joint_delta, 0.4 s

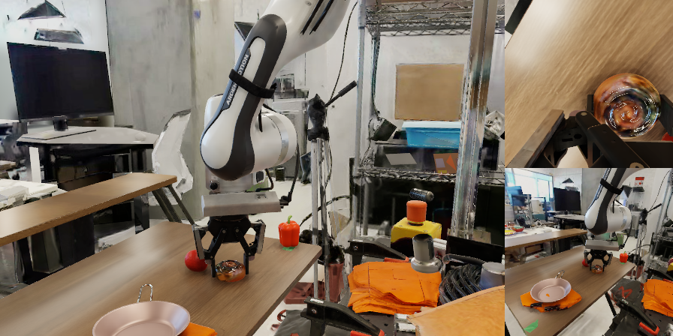R joints 7 44 -10 -115 14 158 37, 581 -43 12, 0 0 -100, 78 63 0, 62. Camera 160 694 398, 44 -87 -20, -89 -45 0

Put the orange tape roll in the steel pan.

R549397468454478440536459
